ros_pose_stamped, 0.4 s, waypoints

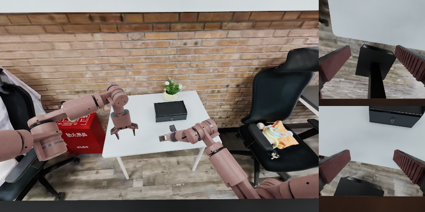R 517 -60 161, 56 16 -82, 28 -96 0, 81. L 511 187 164, -3 -1 -100, 27 -96 0, 81. Base. Camera 58 1 839, 72 0 -69, -1 -100 0
right_pose: {position: {x: 0.5169, y: -0.0598, z: 0.1606}, orientation: {x: -0.943, y: -0.135, z: -0.301, w: 0.044}}
right_gripper: {position: 0.0810}
left_pose: {position: {x: 0.5108, y: 0.1866, z: 0.1642}, orientation: {x: 0.990, y: 0.138, z: -0.017, w: 0.004}}
left_gripper: {position: 0.0814}
base: {forward: 0.0000, left: 0.0000, turn_left: 0.000}

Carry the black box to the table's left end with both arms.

right_pose: {position: {x: 0.5169, y: -0.0598, z: 0.1606}, orientation: {x: -0.943, y: -0.135, z: -0.301, w: 0.043}}
left_pose: {position: {x: 0.5106, y: 0.1865, z: 0.1641}, orientation: {x: 0.990, y: 0.137, z: -0.017, w: 0.005}}
base: {forward: 0.0197, left: -0.0024, turn_left: -0.009}
